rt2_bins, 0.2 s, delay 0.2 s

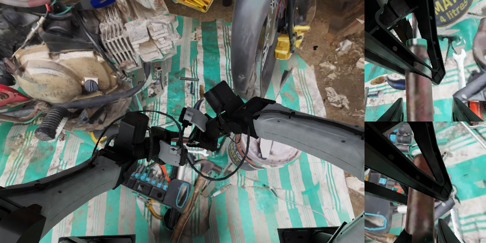R 297 36 159, -10 62 -78, 91 -26 -33, 20. L 300 74 156, 30 -75 -59, -83 10 -55, 45. Camera 133 76 715, 39 -2 -92, -3 -100 1

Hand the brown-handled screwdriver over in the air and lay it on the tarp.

0 147 134 121 126 118 116 255 118 117 124 130 136 138 136
